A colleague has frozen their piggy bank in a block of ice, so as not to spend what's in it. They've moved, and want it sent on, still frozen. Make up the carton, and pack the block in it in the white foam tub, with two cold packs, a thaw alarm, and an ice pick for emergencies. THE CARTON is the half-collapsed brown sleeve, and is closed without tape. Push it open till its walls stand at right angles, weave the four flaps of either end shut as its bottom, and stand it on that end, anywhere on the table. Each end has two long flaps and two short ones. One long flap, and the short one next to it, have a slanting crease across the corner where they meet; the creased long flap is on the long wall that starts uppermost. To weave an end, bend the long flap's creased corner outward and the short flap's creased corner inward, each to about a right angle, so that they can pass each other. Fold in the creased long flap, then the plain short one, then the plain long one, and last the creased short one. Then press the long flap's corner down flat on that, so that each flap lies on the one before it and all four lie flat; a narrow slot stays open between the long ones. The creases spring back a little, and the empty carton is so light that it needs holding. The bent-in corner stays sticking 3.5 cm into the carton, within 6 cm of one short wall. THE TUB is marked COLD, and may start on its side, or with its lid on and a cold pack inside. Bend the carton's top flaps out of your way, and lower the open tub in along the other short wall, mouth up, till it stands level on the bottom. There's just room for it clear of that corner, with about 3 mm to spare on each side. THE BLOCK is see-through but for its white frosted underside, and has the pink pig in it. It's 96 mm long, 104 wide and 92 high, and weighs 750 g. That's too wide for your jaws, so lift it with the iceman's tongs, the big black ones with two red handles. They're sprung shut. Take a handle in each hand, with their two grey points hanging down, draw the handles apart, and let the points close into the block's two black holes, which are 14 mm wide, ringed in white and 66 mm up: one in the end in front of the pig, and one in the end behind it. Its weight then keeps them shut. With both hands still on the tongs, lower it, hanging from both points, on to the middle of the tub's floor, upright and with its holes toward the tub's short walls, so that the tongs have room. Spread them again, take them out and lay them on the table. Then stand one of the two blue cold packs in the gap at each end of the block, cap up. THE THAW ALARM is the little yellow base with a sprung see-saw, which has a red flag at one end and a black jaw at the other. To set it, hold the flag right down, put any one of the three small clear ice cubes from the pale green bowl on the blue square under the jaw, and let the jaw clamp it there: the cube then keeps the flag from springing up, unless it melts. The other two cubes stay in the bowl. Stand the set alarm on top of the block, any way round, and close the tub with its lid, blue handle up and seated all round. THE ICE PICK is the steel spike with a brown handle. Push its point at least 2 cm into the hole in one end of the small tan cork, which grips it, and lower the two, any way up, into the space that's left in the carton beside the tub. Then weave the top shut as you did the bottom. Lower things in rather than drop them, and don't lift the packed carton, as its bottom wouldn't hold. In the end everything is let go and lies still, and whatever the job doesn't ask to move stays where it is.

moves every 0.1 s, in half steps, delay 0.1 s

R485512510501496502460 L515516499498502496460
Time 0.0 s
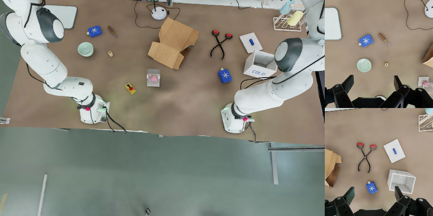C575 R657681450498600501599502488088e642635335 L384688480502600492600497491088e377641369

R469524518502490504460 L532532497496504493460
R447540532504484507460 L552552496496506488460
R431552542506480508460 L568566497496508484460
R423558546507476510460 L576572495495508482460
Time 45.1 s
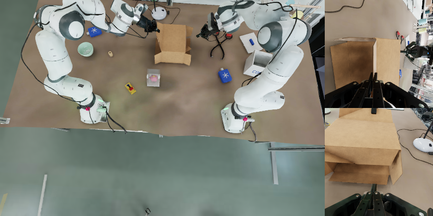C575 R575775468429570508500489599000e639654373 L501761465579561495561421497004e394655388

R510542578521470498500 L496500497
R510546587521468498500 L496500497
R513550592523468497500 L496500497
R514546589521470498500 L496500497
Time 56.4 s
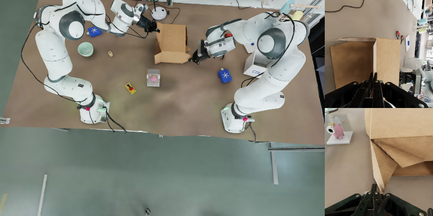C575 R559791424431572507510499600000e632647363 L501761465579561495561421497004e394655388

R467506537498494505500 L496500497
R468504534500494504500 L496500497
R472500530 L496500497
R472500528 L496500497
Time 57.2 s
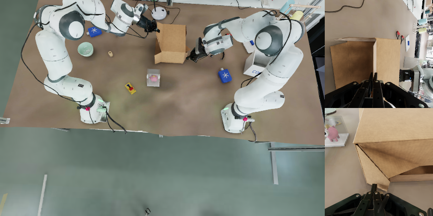C575 R555792428430571506509500600000e631650367 L501761465579561495561421497004e394655388

R475498522 L496500497
R480498519 L496500497
R484498517 L496500497
R486498516 L496500497
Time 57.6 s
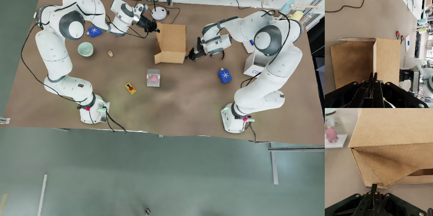C575 R553792429430571506509500600000e631651368 L501761465579561495561421497004e394655388

R486496516 L496500497
R487498514 L496500497
R491498509 L496500497
R495500503 L496500497
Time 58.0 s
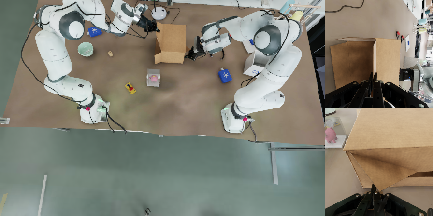C575 R552792431429571506508500600000e631652369 L501761465579561495561421497004e394655388

R496498502 L496500497
R496498500 L496500497
R496498500 L496500497
L496500497
R513482500 L496500497
R529466499 L496500497
R561434496 L496500497
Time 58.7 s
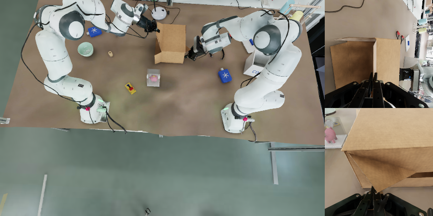C575 R553792432430571505508500600000e631651368 L501761465579561495561421497004e394655388

R589402490 L496500497
R601372491 L496500497
R604356488 L496500497
R579360491 L496500497
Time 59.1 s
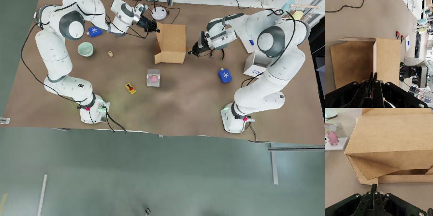C575 R564777437429570506508500600000e633645359 L501761465579561495561421497004e394655388

R552372496 L496500497
R515412490 L496500497
R488448486 L496500497
R457478482 L496500497
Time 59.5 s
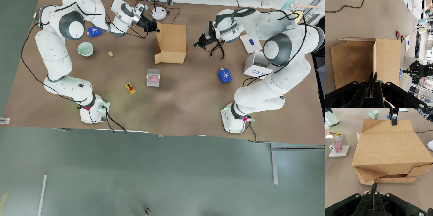C575 R566764439429570507508499600000e633640349 L501761465579561495561421497004e394655388

R432494481 L496500497
R444496486 L496500497
R460516487 L496500497
R478534484 L496500497
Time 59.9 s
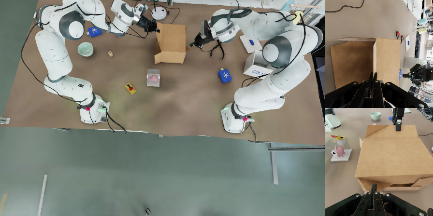C575 R557763436429571505506500600000e632640349 L501761465579561495561421497004e394655388

R492558479 L496500497
R496572475 L496500497
R500560478 L496500497
R503556479 L496500497
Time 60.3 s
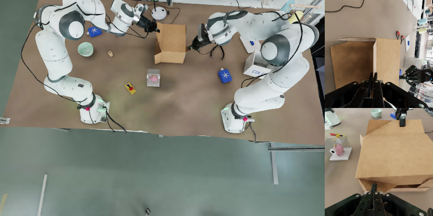C575 R555771434430571504507501600000e631642352 L501761465579561495561421497004e394655388

R503548480 L496500497
R503536483 L496500497
R495532487 L496500497
R490528489 L496500497
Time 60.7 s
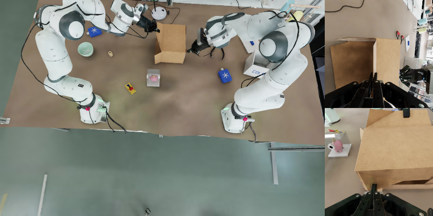C575 R555777432430571504507502600000e631644357 L501761465579561495561421497004e394655388

R489520492 L496500497
R485512497 L496500497
R480504501 L496500497
R477500503 L496500497
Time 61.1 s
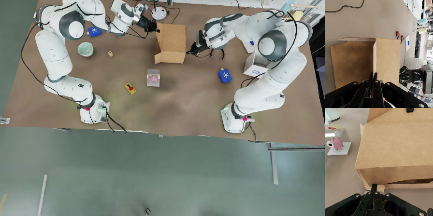C575 R554779431430572503507502600000e631645358 L501761465579561495561421497004e394655388

R478500500 L496500497
R474498502 L496500497
R471498501 L496500497
R471498501 L496500497
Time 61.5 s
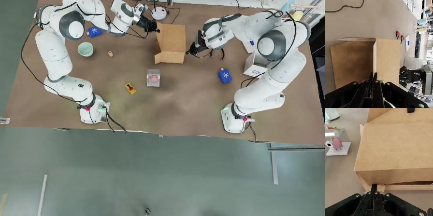C575 R553779431431572504506501600000e630645359 L501761465579561495561421497004e394655388

R476496501 L496500497
R480496501 L496500497
R485496501 L496500497
R485496501 L496500497
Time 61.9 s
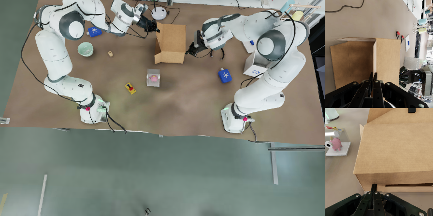C575 R552780432431572504506501600000e630645359 L501761465579561495561421497004e394655388

R485496501 L496500497
R485496501 L496500497
R485496501 L496500497
R485496501 L496500497
R484496499 L496500497
R484496499 L496500497
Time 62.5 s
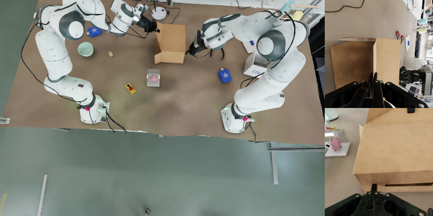C575 R551780432431572504507501600000e630645359 L501761465579561495561421497004e395654388

R499482498 L500488496501500506496
R513468498 L502474495501502515496
R535444502 L508448494504508529496
R557420507 L512422494507514539496
R576406517 L516410496507518537496
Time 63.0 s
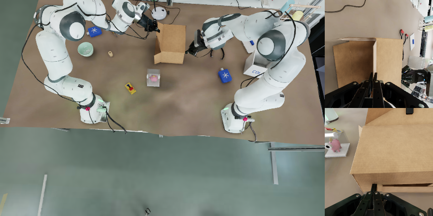C575 R552776433429571505507500600000e630644357 L501760464570571492571430494004e396654386

R588404523 L517404503508520529496
R587410521 L513408509507522523496
R581418522 L512418514508522521496
R575422524497498495500 L513422516507524519496
